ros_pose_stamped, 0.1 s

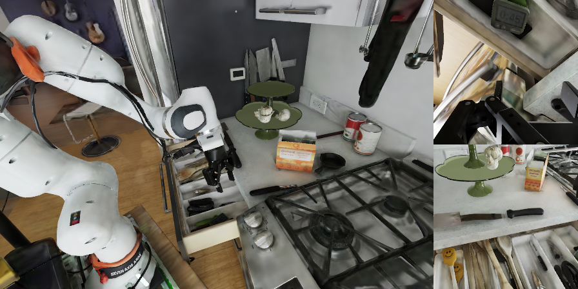R 362 -66 58, 0 -30 -95, 98 21 -7, 69. Camera 28 -482 592, 50 66 -56, 75 -65 -10
pose: {position: {x: 0.3623, y: -0.0658, z: 0.0584}, orientation: {x: 0.619, y: 0.771, z: -0.119, w: 0.093}}
gripper: {position: 0.0693}

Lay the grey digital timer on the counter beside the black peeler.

pose: {position: {x: 0.3404, y: -0.0570, z: 0.0370}, orientation: {x: 0.684, y: 0.702, z: -0.141, w: 0.139}}
gripper: {position: 0.0755}
